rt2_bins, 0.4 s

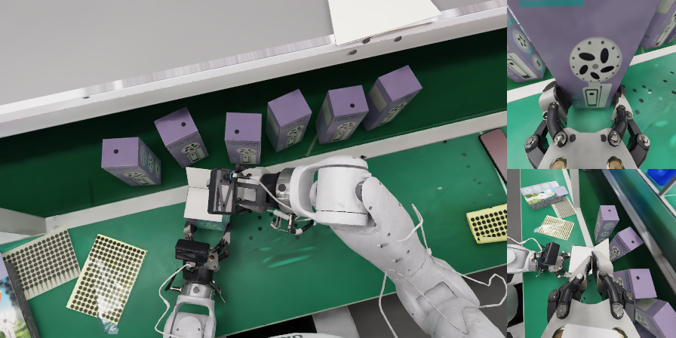R 377 48 270, 31 82 -47, 95 -29 13, 0. L 343 83 57, 92 -34 -16, -35 -94 0, 81. Camera 234 3 921, 24 -6 -97, -22 -97 0

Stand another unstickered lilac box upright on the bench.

0 119 104 105 146 127 103 218 128 128 128 128 127 127 43
